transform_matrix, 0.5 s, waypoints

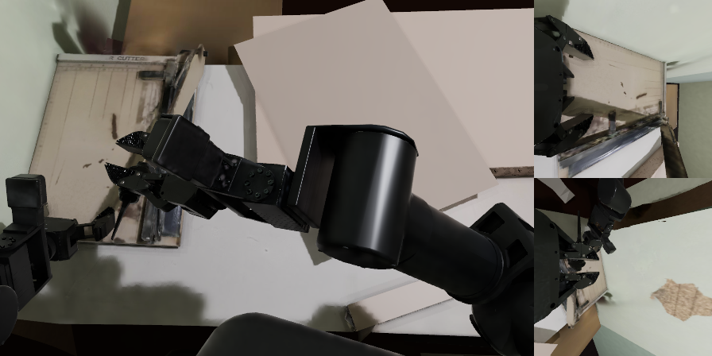R 370 239 291, 33 85 -41, 94 -31 10, 0. L 383 399 10, 65 -1 -76, -2 -100 0, 82. Camera 145 35 838, 35 2 -94, 5 -100 0
right matrix: 0.041 0.945 0.326 0.370 0.421 -0.312 0.852 0.239 0.906 0.102 -0.410 0.291; gripper: 0.000
left matrix: 0.756 -0.016 0.654 0.383 -0.012 -1.000 -0.011 0.399 0.654 0.001 -0.756 0.010; gripper: 0.082

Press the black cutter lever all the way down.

right matrix: 0.039 0.962 0.271 0.330 0.419 -0.262 0.869 0.234 0.907 0.079 -0.413 0.222
left matrix: 0.758 -0.018 0.652 0.383 -0.013 -1.000 -0.012 0.398 0.652 0.001 -0.758 0.007
